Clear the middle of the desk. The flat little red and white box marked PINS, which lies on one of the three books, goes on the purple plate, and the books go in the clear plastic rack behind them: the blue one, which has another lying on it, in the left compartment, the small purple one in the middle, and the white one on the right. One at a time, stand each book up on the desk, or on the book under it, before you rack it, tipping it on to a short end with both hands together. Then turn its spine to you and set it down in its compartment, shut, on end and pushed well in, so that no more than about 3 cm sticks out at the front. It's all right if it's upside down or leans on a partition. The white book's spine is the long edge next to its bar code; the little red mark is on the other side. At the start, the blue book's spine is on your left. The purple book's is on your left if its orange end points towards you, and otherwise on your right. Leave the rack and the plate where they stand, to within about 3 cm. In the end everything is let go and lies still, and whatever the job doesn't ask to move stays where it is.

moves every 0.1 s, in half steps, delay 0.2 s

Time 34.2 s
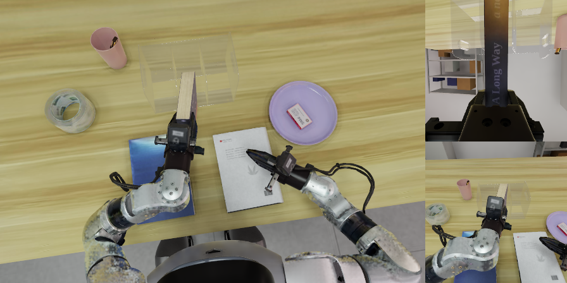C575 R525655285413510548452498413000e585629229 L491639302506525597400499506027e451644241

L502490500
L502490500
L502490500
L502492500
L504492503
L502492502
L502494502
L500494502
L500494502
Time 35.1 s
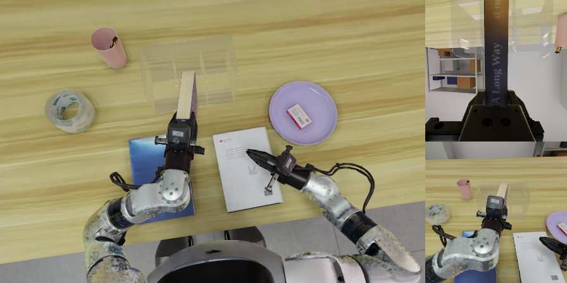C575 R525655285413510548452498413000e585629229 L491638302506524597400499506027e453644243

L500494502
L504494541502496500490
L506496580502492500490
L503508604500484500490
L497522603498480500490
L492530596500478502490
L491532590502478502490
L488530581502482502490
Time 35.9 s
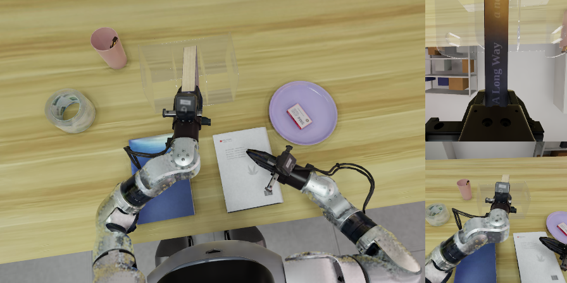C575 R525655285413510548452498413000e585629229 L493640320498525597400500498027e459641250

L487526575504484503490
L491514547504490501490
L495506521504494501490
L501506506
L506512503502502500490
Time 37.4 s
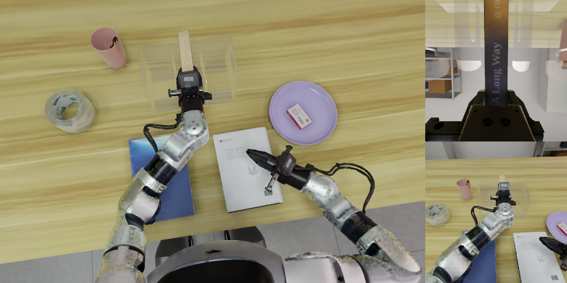C575 R525655285413510548452498413000e585629229 L490651336486523596401501485027e469640255

L505522495491502503490
L505520495493502503490
L505520495493502503490
L505520495491502503490
L501516496491502503514
L496512497491502503508
L498510498494502501522
L502502500498502500516
L504502499498502500509
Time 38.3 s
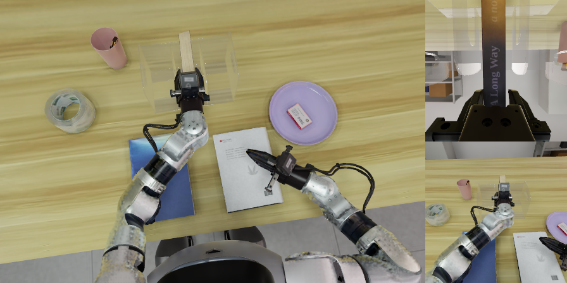C575 R525655285413510548452498413000e585629229 L490652335486525596401499486039e469640254

L504504499
L504504499
L504504499
L504504499
L506500485
L506496473
L511492453
L514490444
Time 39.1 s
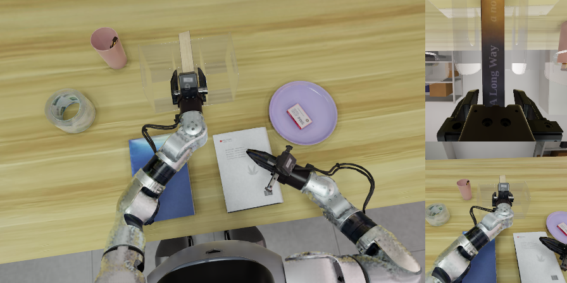C575 R525655285413510548452498413000e585629229 L489652334486525596401499486051e467641253

L518488432
L519488428
R520518513477506494500 L525516427482514487488
R541536524451512487500 L529546427463522476488
R556546535436516484500 L529564427450528468482
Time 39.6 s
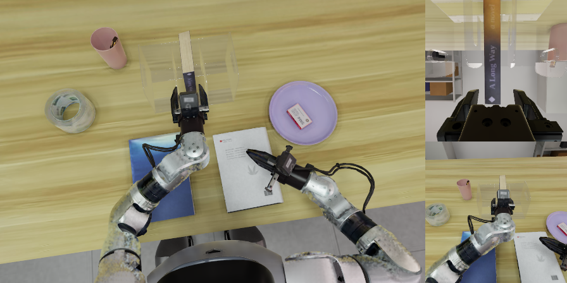C575 R526656285414513549451496413000e586627230 L491650320488528595401501488046e462645247

R554546534433518486500 L531566426448530466488
R557550535433520486500 L532568424449530464482
R560556533432520484500 L534568422449530462487
R560558529430520483500 L534564424447530462484
R561560523428520483500 L531562426447530462489
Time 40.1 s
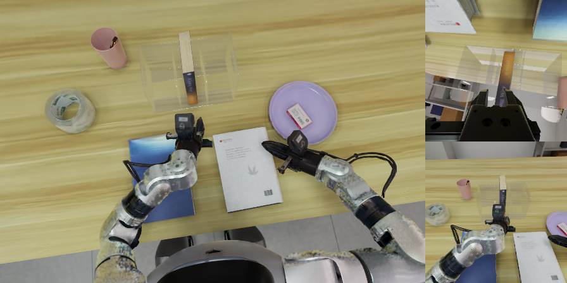C575 R537665293422544546439469427000e587620236 L495664306513558580402521500020e457648241

R553554514432518484500 L528554435450528466490
R547546509438516485500 L523548443456526469500
R536536501453514487500 L520532459467520477500e505506495
R531528498467510489500 L515522470476514484500e513510496
R519516497483506493500 L509512479485508490500
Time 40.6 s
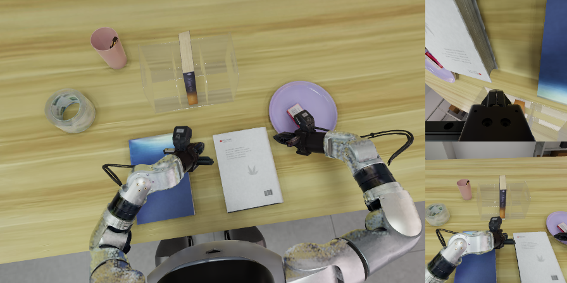C575 R547675299434570526427447457000e583621248 L500676292543575550412546507000e453648237

R510506499493502495500 L502508486493504495500
R506500503 L508504489495504495500
R503498505 L507504491496504497500
R503498507 L507504491
R501496506 L507502491
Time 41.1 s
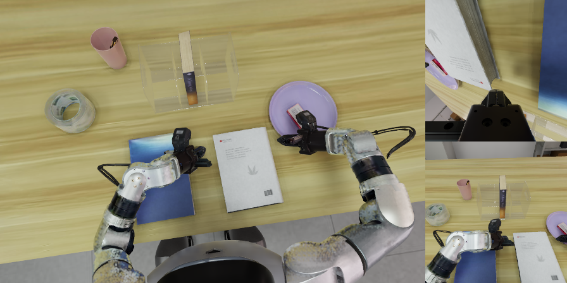C575 R549677298436574521425446463000e581622250 L501677291547575546414550506000e454649236

R501498506 L507502491
R501496506 L507502491
R501496506 L507502491
R501496506 L507502491
R501496506 L507502491
R501496506 L507502491
R503496507 L505502493
R503496507 L503502496
R503496507 L503502496
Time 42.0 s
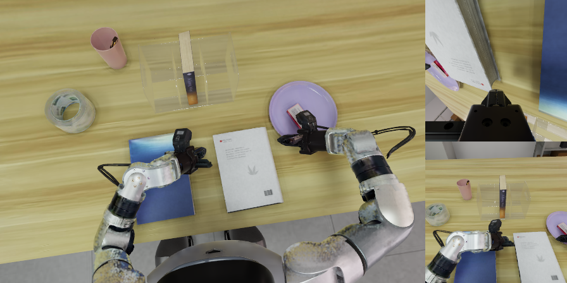C575 R549677298436574521424446463000e581622251 L501677290548575545414551507000e455649236

R503496507
R503496507
R503496507
R503496507
R501498504
R501498504
R501498504
R501498504
R501498504
R501498504
R505524509 L502526498
R504546511 L506546499
R504554511504502499500 L501558504
R503530507505500497500 L503536507
R497524504 L503530507
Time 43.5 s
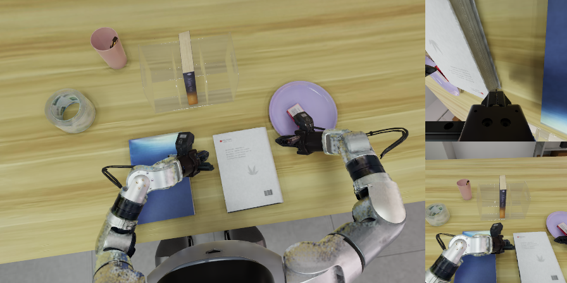C575 R549682298436574521425445463000e579625252 L503682289550575543415553507000e455650235

R496526501 L505530505
R494524501 L503526505
R488512498 L511516506
R480504497 L519506507
R474498496 L519502509
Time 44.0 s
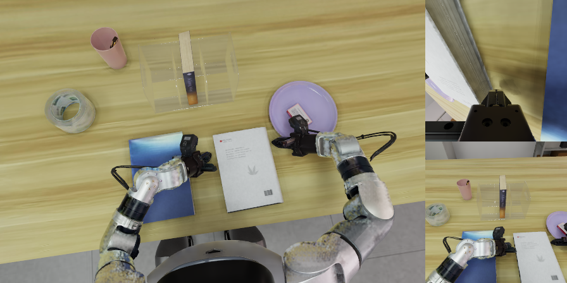C575 R548688299437574522424447463000e577628252 L505688289550575543415552507000e457651235

R470494500 L515502510
R470494500 L517502509
R464492499 L519502509
R462490496501500508500 L517500509
R458488496501498510500 L521494507
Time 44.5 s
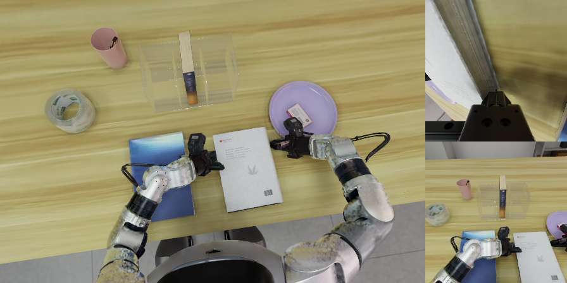C575 R546689298441577523421451463000e578629251 L509689290548576543414551506000e461652236

R454486495500496512500 L527490506
R454486495500494514500 L525490506
R453486493500492516500 L526488504503504494500
R451486493497492518500 L524488504503504492500
R451486493497492518500 L524488502503504492500
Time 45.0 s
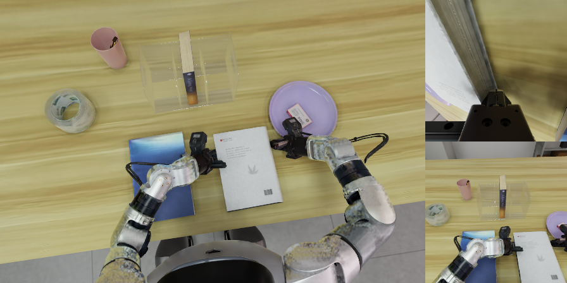C575 R546690298445580526418455465000e578629250 L509689292545578544412548504000e462652237

R451486491497492520500 L524488502503504492500
R451486493499492518500 L524488502503504492500
R451486493499492518500 L524488502503504492500
R451486493497492520500 L524488502503504492500
R451486491497492520500 L524488502503504492500
R451486491497492520500 L524488502503504492500
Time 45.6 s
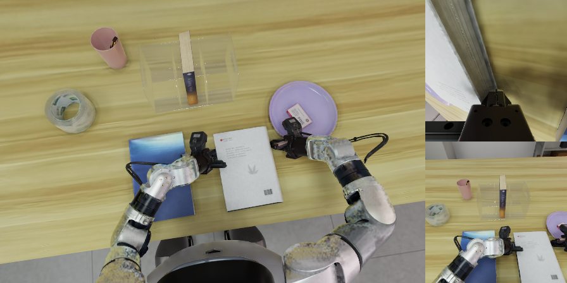C575 R546690298446580526418456465000e579628249 L509689292545578544412548504000e462652237

R451486493497492520500 L524488502503504492500
R451486493497492520500 L524488502503504492500
R452460495513492524500 L525462508517506494500
R454434497526492528500 L527438512533508497500
R450414509540494530500 L531418525545514499500
R448404527546496533500 L533410539549516497500
R448402537548498533500 L535414550549520497500
R449402541550500532500 L539416550548524493500
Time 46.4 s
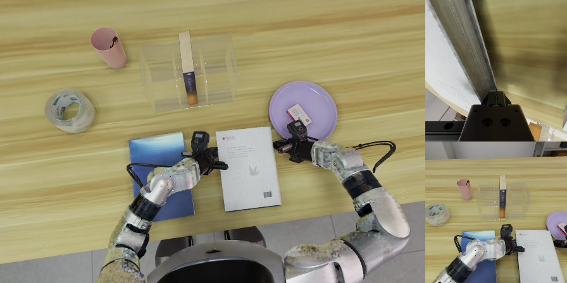C575 R547684297444574536419458460000e582627244 L510683294544572554411543515000e461652237

R451404543552500530500 L541422553548528493500
R453402544554500528500 L543428551546532493500
R451402541557500525500 L541432549546532493500
R452402539558500521500 L538436542544534490500
R449404531558496519500 L538438532544534488500
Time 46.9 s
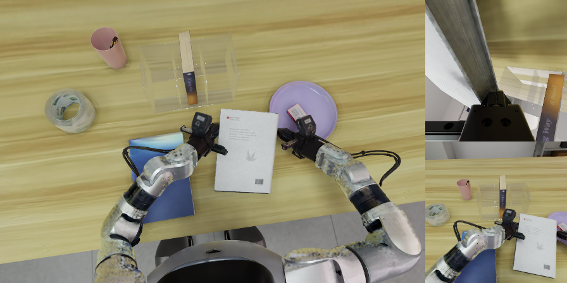C575 R548673305444557561417466456000e585626238 L511669308550552569413532539000e458647243

R448404525560494517500 L539436526546534489500
R446408512560492515500 L536438514546532489500
R445408504561490511500 L536438503548532489500
R442412481559486509500 L533438481548530489500
R441416463560484505500 L532440460550528487500
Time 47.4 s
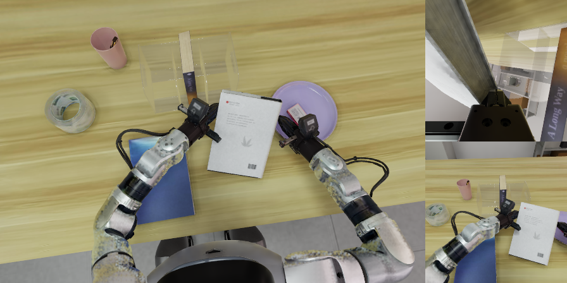C575 R547664310450533580413480455000e584630233 L510660317561530573421518558000e456644245

R440422443558478505500 L532444434550524489500
R442430429559476501500 L534444418552522490500
R443440419557474498500 L536450406552522490500
R442450413557472496500 L537456402552522490500
R442462413551472495500 L535468404548522493500
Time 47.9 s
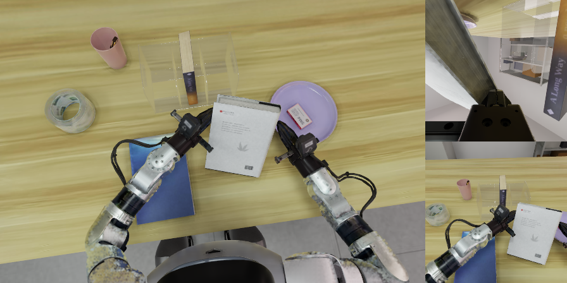C575 R544655302451506587413498451000e583634224 L507654310566504575425501566000e452647237

R446472417546472493500 L535478412541524496500
R448478426538472491500 L536488420535524499500
R452484444525472494500 L537494439522522501500
R453490451519474493500 L537500445518522505500
R455494451517474494500 L536504447516522504500
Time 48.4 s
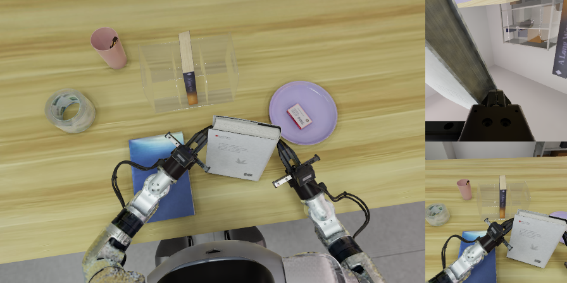C575 R542650290448482584415517451000e579638216 L506648297566479572425487564000e451650227

R455496449517476494500 L535504444518520505500
R456498453515476494500 L534506448516520504500
R458498455513478494500 L536508451513520506500
R460500458513478494500 L535510453511520506500
R460502458511478494500 L535512455511520508500
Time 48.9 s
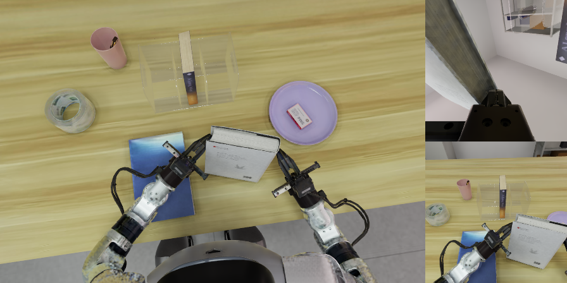C575 R541649285446475580416523451000e577640213 L505647292566470569425481563000e451651225

R460502460511478494500 L535512457509518507500
R461504466507480493500 L536514461507518507500
R462504472505480495500 L537514467503518509500
R463504476503480496500 L537514471501518508500
R463504476501480496500 L536514473501518508500
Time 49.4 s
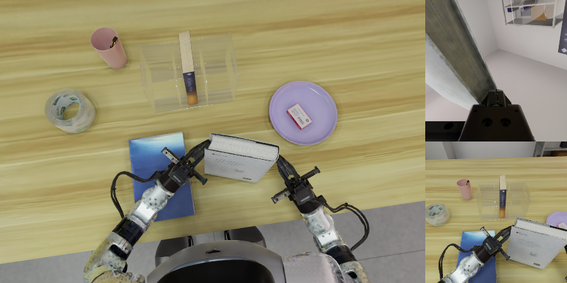C575 R541649281444471578417528451000e575641212 L504647289566465567425478562000e451652223

R463504476501480496500 L536514473501518508500
R463504476501482496500 L536514473501518508500
R463504476501482496500 L536514473501518510500
R463504476501482496500 L536514473501518510500
R463504476501480496500 L536514473501518510500
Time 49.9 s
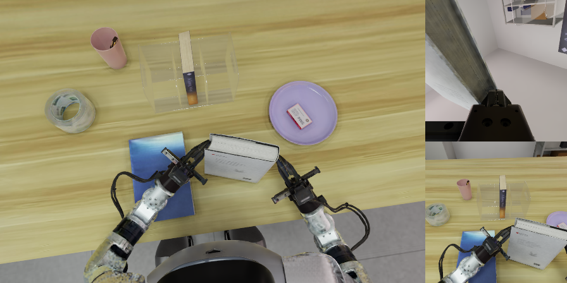C575 R541649281443471577418529451000e575641212 L504647289566465567425477562000e452652223

R463504478500482498500 L536514473501518510500
R463504476500482498500 L536514473501518508500
R463504476500482498500 L536514473501518510500e511506494
R463504478501480496500 L536514473501518508500
R463504478501480496500 L536514473501518510500
R463504478501482496500 L536514473501518510500
R463504476500482498500 L536514473501518510500
R463504476500482498500 L536514473501518510500
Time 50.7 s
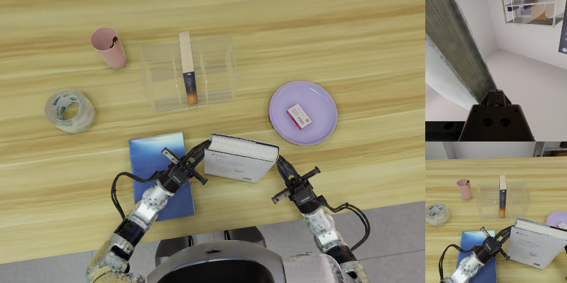C575 R541649281443471577418529451000e575641212 L504647289566465567425478562000e452652222

R462504472505482497500 L535514467505518509500
R461504466507482495500 L534514461509518507500
R459504462511480494500 L533514456513518508500
R460504460511480494500 L533514456513518508500
R461504466509480493500 L534514461509516509500
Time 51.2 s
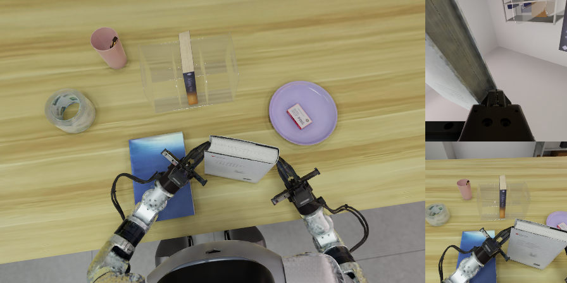C575 R541648280444469577418530452000e575642212 L504647288566463565425476562000e453653222

R462504472505482495500 L535514467505516509500
R478508474503482494500 L522516473501516510500
R490510472501482496500 L509520477501518510500
R510510471500484498500 L490520482499516508500
R530508476498490502500 L473518494497512506500
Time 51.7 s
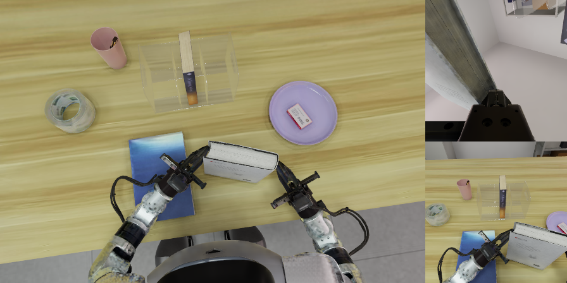C575 R540648277441467573420535451000e574642212 L504647285567460562426472562000e453653221

R528506486480476497529 L464516495477500507500
R523500493467462493529 L463514492456490508500
R507504495453452491540 L472516486444488510500
R503504494450454495524e536428554 L479514489440488509500
R497508491446454494529e520440541 L477516489440488509500
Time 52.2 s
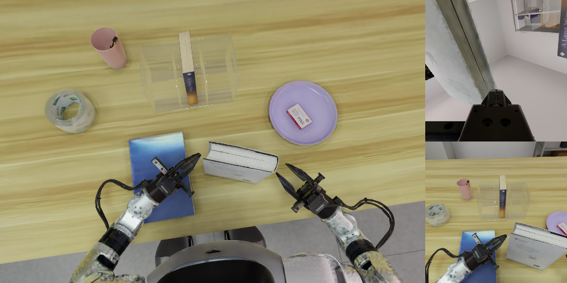C575 R543650274421481559439536430031e583633220 L498652282572476565431479569000e445648218

R497508495446454494519 L478518487438488511500
R494506497453458493527 L485512492461492506500
R495508495455462493519 L494504497481496503500
R497508495466472495510 L496502501
R499506496474482496500 L494502501
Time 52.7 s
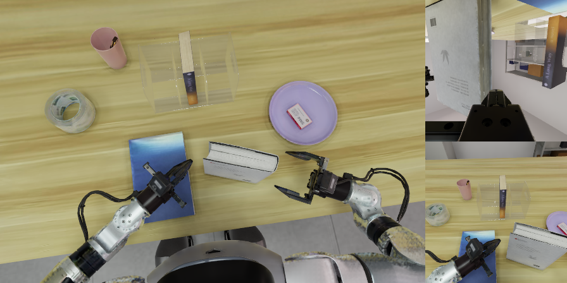C575 R543650273404503528472511405077e588619231 L494655279568509572427501569000e435637213

R501506496486492498500 L493500503
R502504498492498499500 L494500501
L494500501
L494500501
L493502503
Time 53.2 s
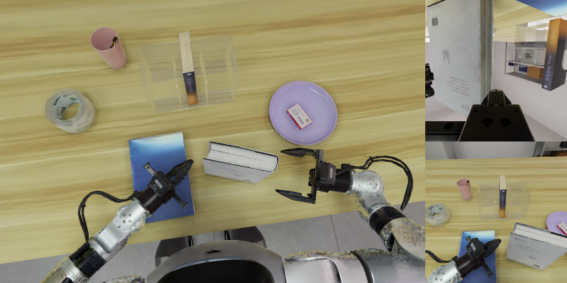C575 R542650273402509516484499401083e588617234 L494655279568510572427503568000e435637213

L493502503
L493502503
L493502503
L493502503
L494502501
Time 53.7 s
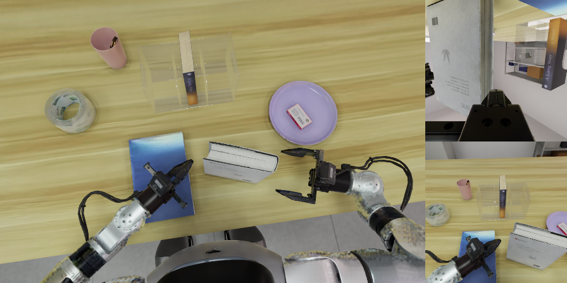C575 R542650273402508517483498401083e588617234 L494655279568510572427503568000e435637213

L496502501
hold
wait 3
R482502510
R463502517500498498500
R447506514498498498491
